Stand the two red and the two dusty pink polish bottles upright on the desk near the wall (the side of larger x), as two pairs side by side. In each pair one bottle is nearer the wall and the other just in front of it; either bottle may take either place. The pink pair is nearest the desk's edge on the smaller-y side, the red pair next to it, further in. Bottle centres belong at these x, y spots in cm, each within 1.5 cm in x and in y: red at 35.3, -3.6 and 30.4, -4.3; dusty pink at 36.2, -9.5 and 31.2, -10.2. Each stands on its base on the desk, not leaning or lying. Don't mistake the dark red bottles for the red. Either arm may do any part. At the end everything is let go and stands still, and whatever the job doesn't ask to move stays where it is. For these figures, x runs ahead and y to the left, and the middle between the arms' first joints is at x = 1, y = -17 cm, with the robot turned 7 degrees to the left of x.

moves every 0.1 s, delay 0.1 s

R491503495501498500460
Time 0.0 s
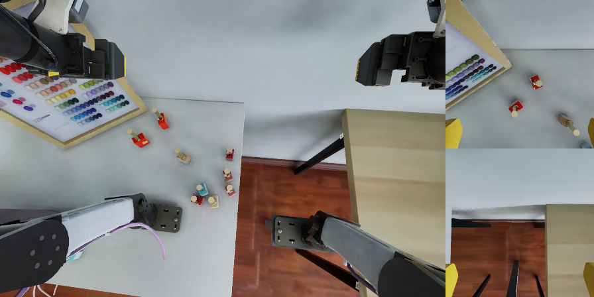C572 R566576307504588547600501491093 L430580319503590544600501491093

R483506489502496500460
R473508482503493500460
R467505479506491500480
R466504478508491500490
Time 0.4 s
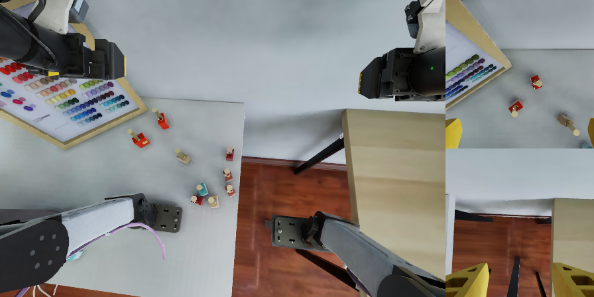C572 R559581303500589546600501498035 L430580319503590544600501491093

R467506480507492500500
R467508482507492500500
R468509483507493501500
R471511483507494500500
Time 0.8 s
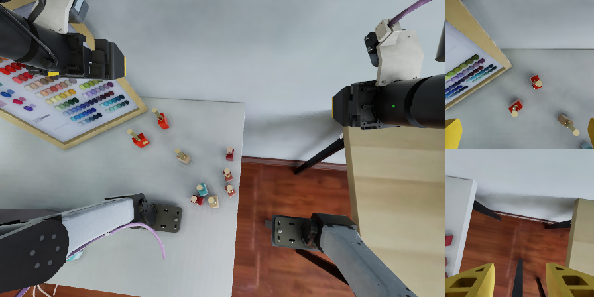C572 R546585295492587549599502512035 L430580319503590544600501491093

R472511483507495500500
R473511484507495500500
R474512485507495501500
R475513486508496501500
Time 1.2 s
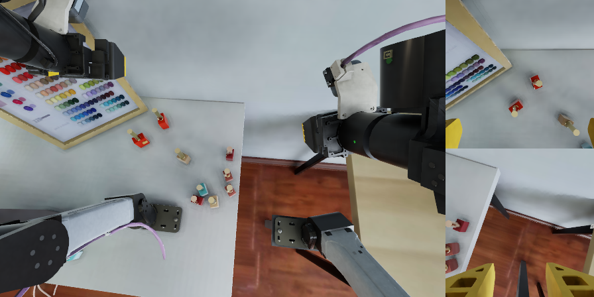C572 R535590288485585550597502525035 L430580319503590544600501491093

R475514486508497501500
R475514487508497502500
R476513489508499502500
R477513491508499503500
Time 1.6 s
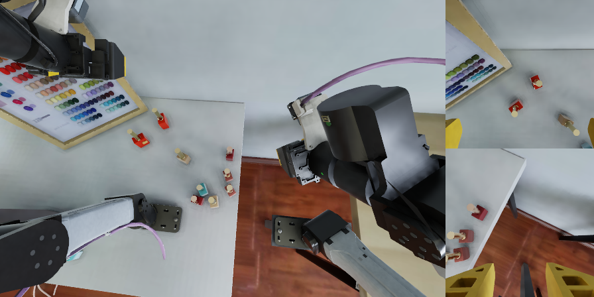C572 R524598280478584550592501538035 L430580319503590544600501491093

R476514491508499504500
R476514492509500504500
R475514491509499505500
R474514492509499506500
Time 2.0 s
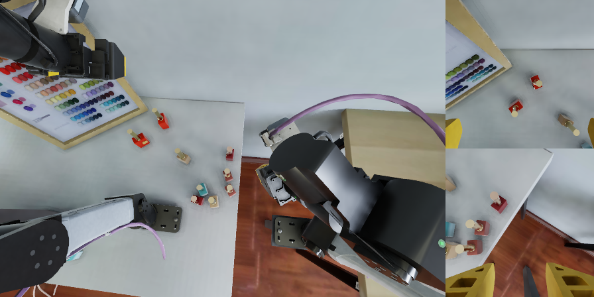C572 R514605274472582550587500549035 L430580319503590544600501491093

R475515493508500506500
R474514493508500507500
R472514493508499507500
R481506499507501507500
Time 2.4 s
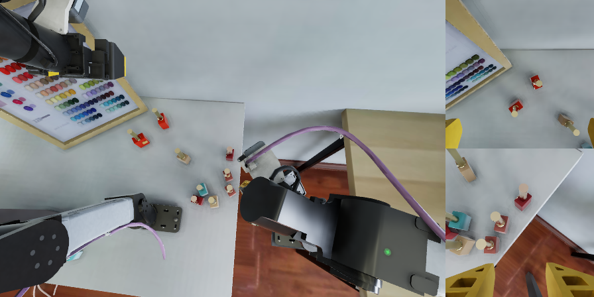C572 R506613268465579550582500557035 L430580319503590544600501491093

R482506500507501507500
R482506500506501506500
R481509496506499505500
R486505500505500504500
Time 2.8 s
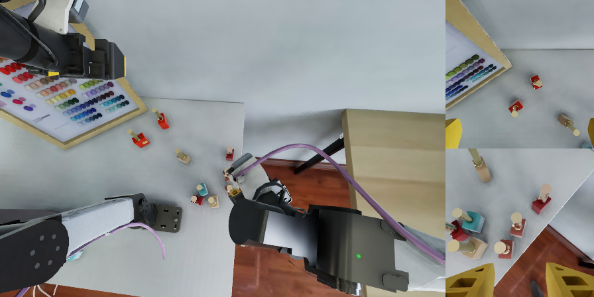C572 R500617265461577551580501560035 L430580319503590544600501491093

R488503501505501505500
R490501502505501505500
R490503500505501504500
R491502501504501503500
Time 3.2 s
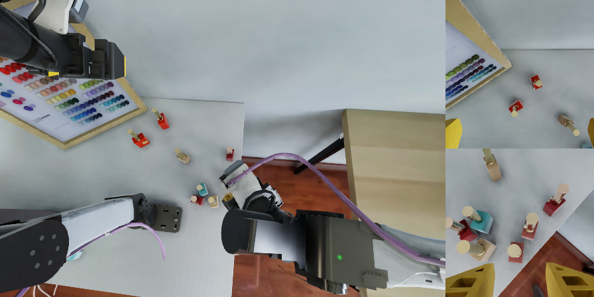C572 R497619264458575551578502562035 L430580319503590544600501491093

R492502501504501503500
R493502502504501503500
R493502501504501503500
R494502501504501502500
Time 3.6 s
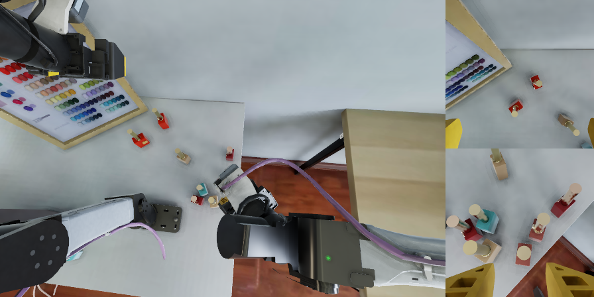C572 R495621263457575550577502564035 L430580319503590544600501491093

R496499502504502502500
R498498504504503502500
R500498505503503502500
R500498505503503502500
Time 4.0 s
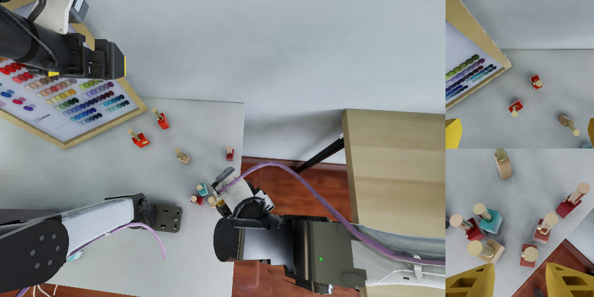C572 R493622263457575550577501564035 L430580319503590544600501491093

R500497505503503502500
R501497505503503502500
R501498504503502501500
R501498502
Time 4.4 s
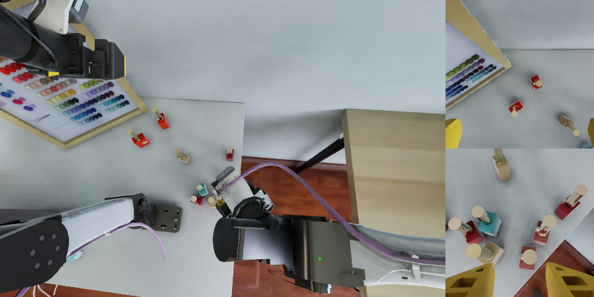C572 R493622263457574552578501563035 L430580319503590544600501491093

R500498501
hold
hold
hold
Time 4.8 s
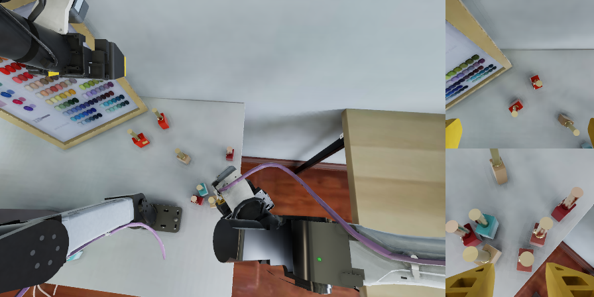C572 R494622264457573554578500562035 L430580319503590544600501491093

hold
R500510504
R501519507
R501521508
R498518507
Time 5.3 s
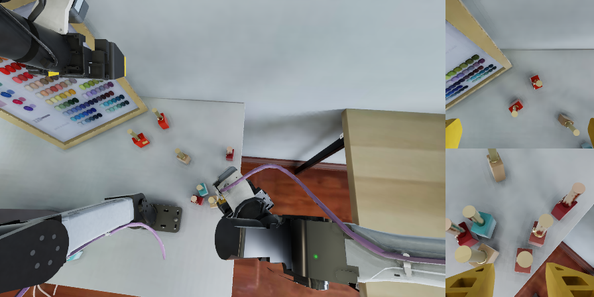C572 R495627265459573555579498561035 L430580319503590544600501491093

R492513504499498502500
R491513502498497502500
R492514501498497501500
R494511500497497500500
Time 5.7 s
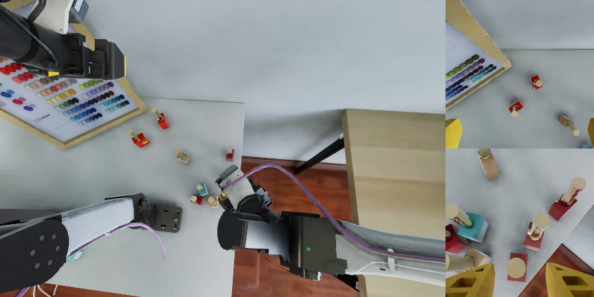C572 R494630267458571556579500561035 L430580319503590544600501491093

R494511499497497499500
R494510500497497500500
R495513500498497499500
R497513500498497499500
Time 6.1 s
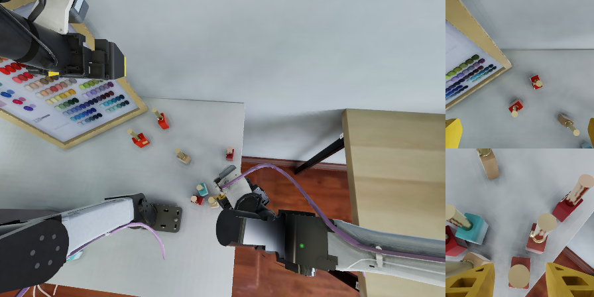C572 R493633267457571556579500561035 L430580319503590544600501491093

R496510499498497499500
R497506499497497499500
R497504499497497499500
R498505498497497498500
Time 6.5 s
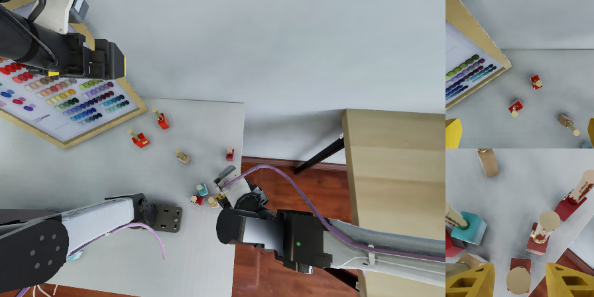C572 R493634268457571556579500561035 L430580319503590544600501491093

R498505498497497498500
R498505498497497498500
R498503498498498499500
R498502498
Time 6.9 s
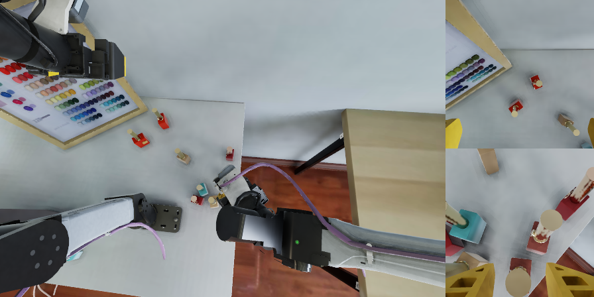C572 R493635268457572554578500562035 L430580319503590544600501491093

hold
hold
hold
hold
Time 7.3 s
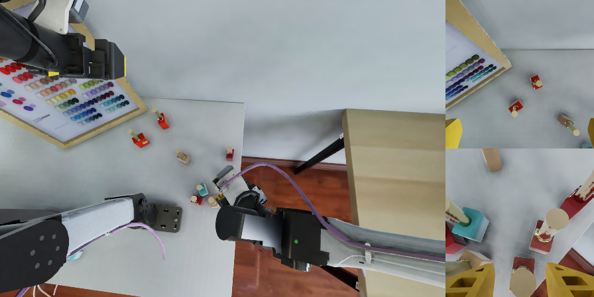C572 R492635267456573553578501563035 L430580319503590544600501491093

hold
R501500500500500500465
R501500500500500500465
R501500500500500500487
R500499500500500500488
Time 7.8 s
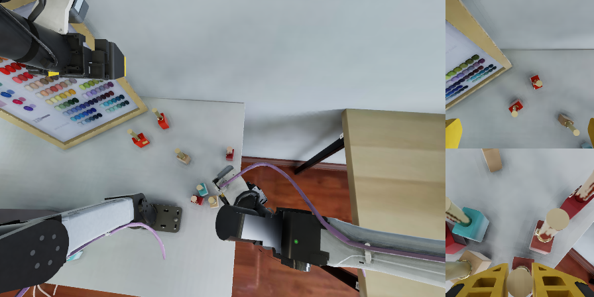C572 R492635267456573553578501563013 L430580319503590544600501491093

R501500500500500500488
R501488500
R501477500
R500463501500503500490
R498450502500505500490
R497446504500508500490
R502450506501511499490
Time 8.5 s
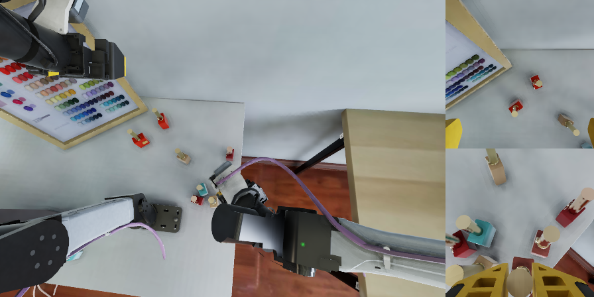C572 R490623268455572553579503562013 L430580319503590544600501491093

R503456511501513497490
R502460515501514495490
R496464522502515496490
R492467527502515497490
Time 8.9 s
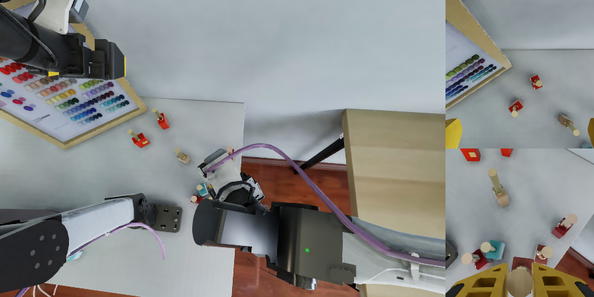C572 R486610270461573556584503555013 L430580319503590544600501491093

R489478535502516497490
R485485538503515498490
R482493539503514499490
R479496539503514500490
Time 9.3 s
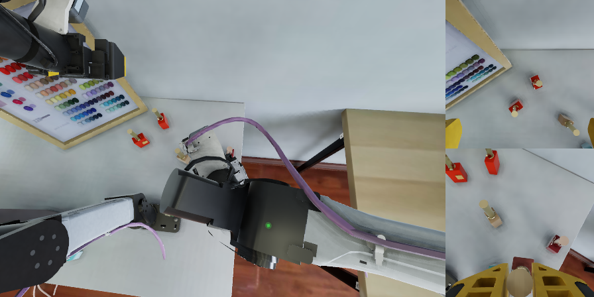C572 R482609280472576559590499543013 L430580319503590544600501491093

R477495542504513503490
R475493544505514505490
R480494547506514506490
R484495549506514505490
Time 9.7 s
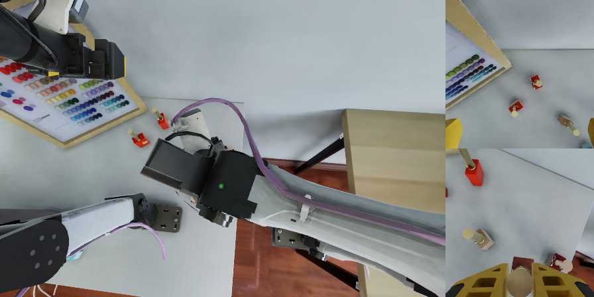C572 R476613292481577561594498533013 L430580319503590544600501491093

R492496550506514505490
R496497551506513504490
R502497549506513504490
R506497549505512503490
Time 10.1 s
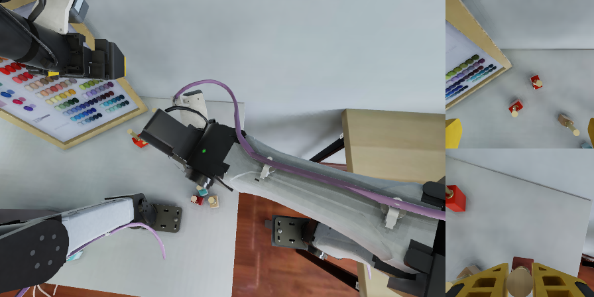C572 R477617305488576564598499520013 L430580319503590544600501491093

R511498546505512503490
R514498545505511503490
R516500543505510502490
R516502542504510502490
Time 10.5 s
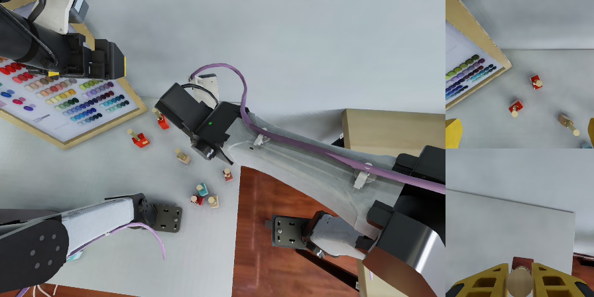C572 R483619316495575566600499508013 L430580319503590544600501491093

R516508540504510501490
R516511539503510501490
R508506528503506502490
R505509523503506502490
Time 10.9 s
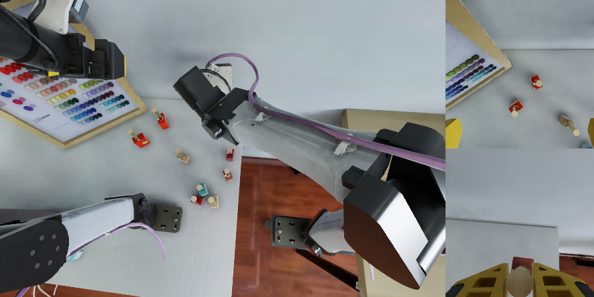C572 R492625328504575566600498496013 L430580319503590544600501491093

R501510519504505502490
R502516518503505502490
R504513515502505501490
R504514510502504500490
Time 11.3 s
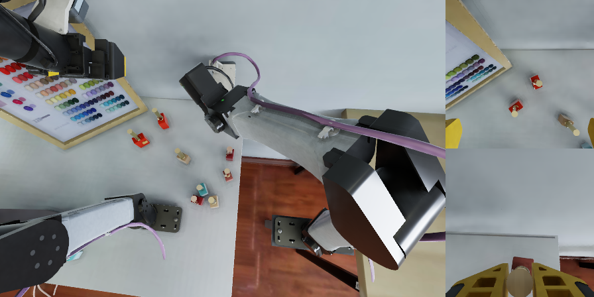C572 R493628332505574567600500493013 L430580319503590544600501491093

R502514506502503500490
R501516504501503500490
R502515503501503500490
R502513504501503500490
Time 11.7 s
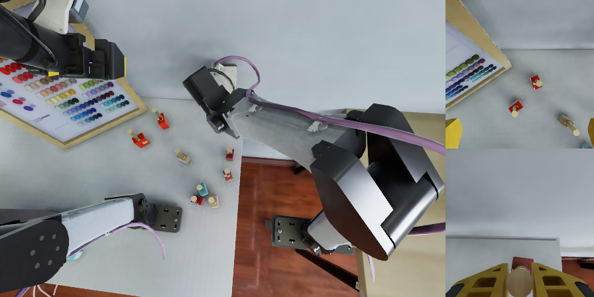C572 R493632333505574567600500492013 L430580319503590544600501491093

R502512504502503500490
R502513504501503500490
R502513503501503500490
R502510503501503500490
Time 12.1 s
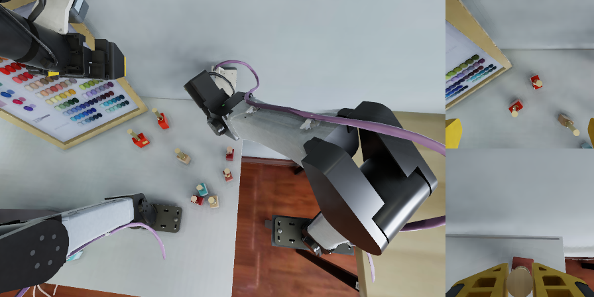C572 R492634333505574567600500492013 L430580319503590544600501491093

R503507503501503500490
R502505503501503500490
R503505503501503500490
R503505503501503500490
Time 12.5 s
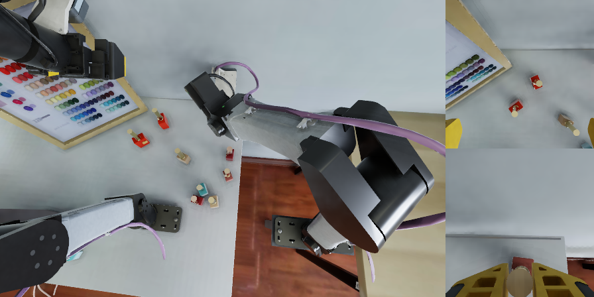C572 R492635333505573568600501492013 L430580319503590544600501491093

R503505502501503499490
R504504502501503499490
R504504501500503499490
R504504500
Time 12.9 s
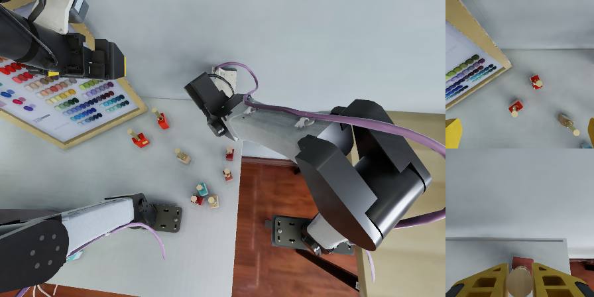C572 R492635334505572569600502491013 L430580319503590544600501491093

R504504499
R504504498
R503504498
R503504498
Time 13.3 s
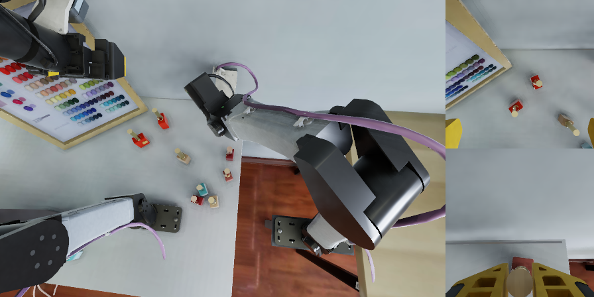C572 R492635334506572569599502489013 L430580319503590544600501491093

R502504498
R502504498
R502504498
R502503498
R502503498
R502503498
R502503498
R501503498
R501502499
R501501499499499499522 L499509497502501500460
R501499499499499499522 L497518494504502500460
R500488497499499499517 L496528490507503499461
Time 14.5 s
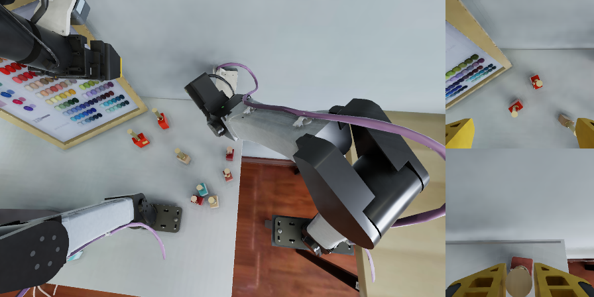C572 R494638334509574567599499489033 L430584318503591542600501491054

R496471496 L495526491511504499480
R495454496503499503500 L496525493515505499490
R494438496505499506500 L497524497516506499500
R498426497506499508500 L497525499516507499500
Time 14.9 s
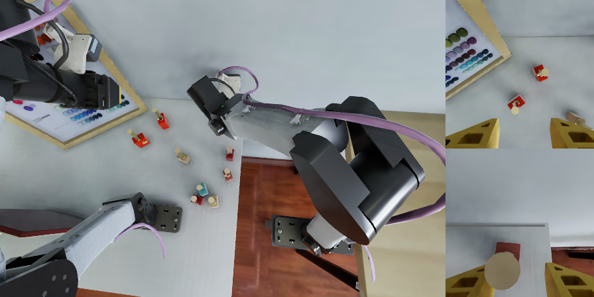C572 R497638330514578561599491489033 L427597312504589546599500490034

R503423496507499509500 L496524500517507499500
R511431493505498509500 L497525500517508499500
R518439492503498508500 L497525499517508499500
R522445491501498507500 L498524500517509499500
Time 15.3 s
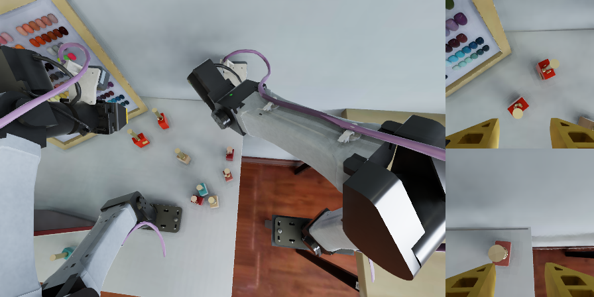C572 R503623328513578562599494487033 L425610308507584554599499488034

R523448490501497507500 L498524500517509499500
R523450490502495507500 L499523500516509499500
R523450490502495508500 L499523499516510499500
R523451490503495508500 L501510503514509500500
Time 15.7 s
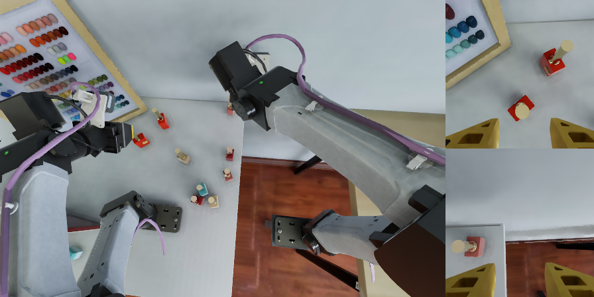C572 R514615325514580558599494485033 L423622304511578561599498485034

R523453489502494507500 L503499506511508501500
R522454489502494507500 L504489509510507502500
R522452489503493507500 L504490507508505501500
R522450489504493508500 L504492505506504500500
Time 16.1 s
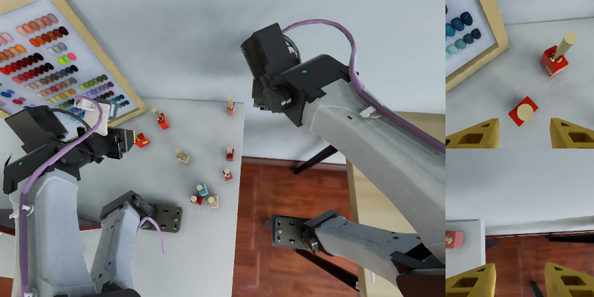C572 R526609321514584553599494484033 L423623305513575565598500481034

R522450489504493507500 L504494503505503500500
R522450489505493507500 L503496502503502499500
R521451489505493507500 L502498501
R522452488505492506500
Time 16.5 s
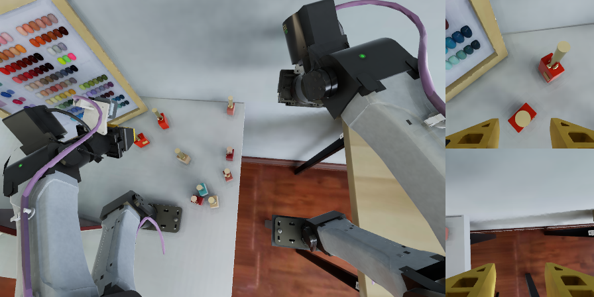C572 R538602317512586549599495484033 L424621306515572568598500478034

R521452488505492506500
R521452488505492506500
R521452487506491505500
R521453486506491505500
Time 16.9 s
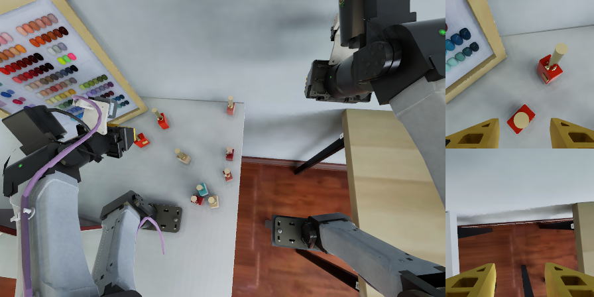C572 R550595314511589545598497483033 L424621306516572568598500478034

R520454486506491504500
R508461490507491504500
R505464492507490503500
R504468493507490503500
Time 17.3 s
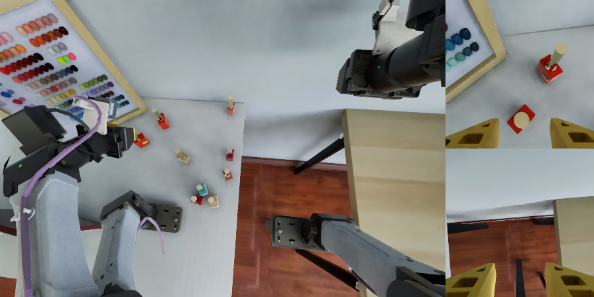C572 R558588310509590543599497484033 L424621306516572568598500478034

R508466495507492503500
R502470498508493503500
R498473499508492503500
R497475499508493503500
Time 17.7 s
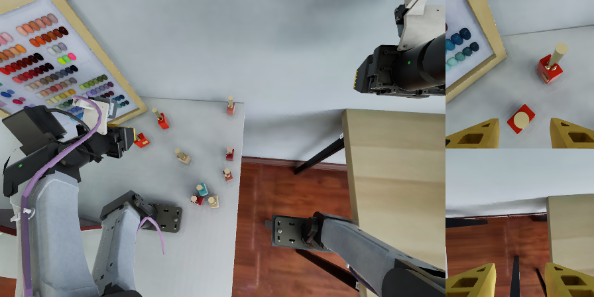C572 R564585308508591541599498485033 L424621306516572568598500478034

R499473500509494502500
R498473502509494502500
R497474502509494502500
R497474502509494501500
